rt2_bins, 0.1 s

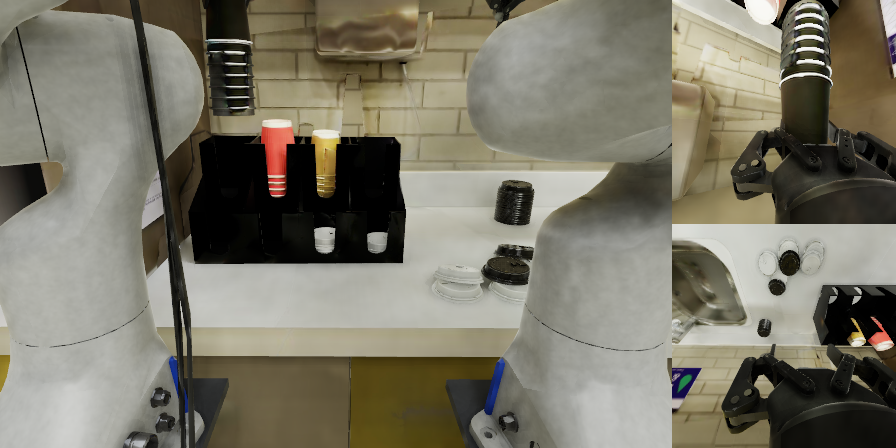R 354 -284 396, 50 2 -87, -2 100 0, 88. L 534 215 471, 76 43 -49, -50 87 -1, 70. Camera -324 -5 340, 94 1 -34, 1 -100 0

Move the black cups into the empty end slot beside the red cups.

0 128 128 128 128 128 128 0 129 130 127 128 128 129 169
